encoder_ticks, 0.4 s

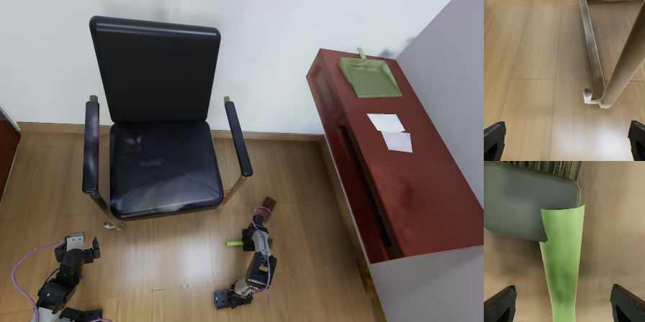R joints -22 97 55 -48 0 72, 255 -454 37, 0 0 -100, -100 8 0, 68. L joints -22 52 59 -45 -20 -14, 277 301 291, 82 4 -58, 4 -100 -1, 90. Camera 6 -2 1460, 46 -30 -84, -15 -95 26
1798,3153,2677,1500,2050,2871,68,1801,2636,2716,1538,1823,1891,90

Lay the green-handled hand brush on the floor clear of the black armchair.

1803,3189,2658,1548,2050,2872,66,1801,2636,2716,1538,1823,1891,90
